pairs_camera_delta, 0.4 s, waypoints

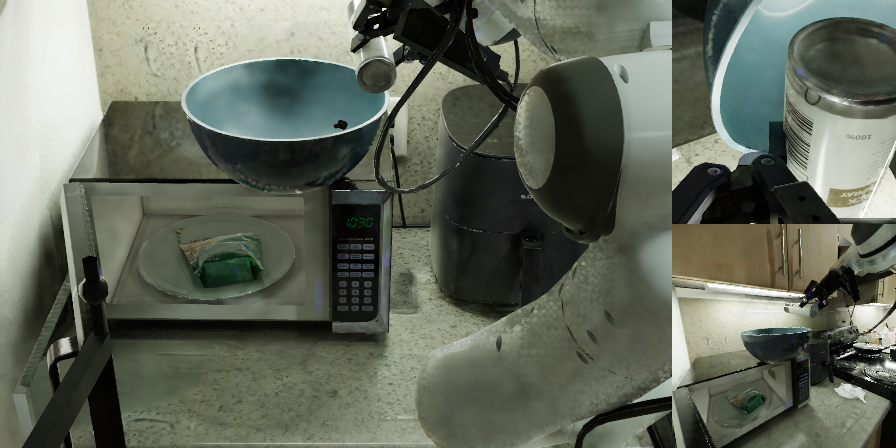R 51 -226 1243, -51 31 80, -85 -34 -41, 52. Camera 928, 0 -86 -51

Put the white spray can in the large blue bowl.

position x=-101 y=+13 z=+31 rotation rx=-12.6 ry=+3.3 rz=-17.4 grip=-41
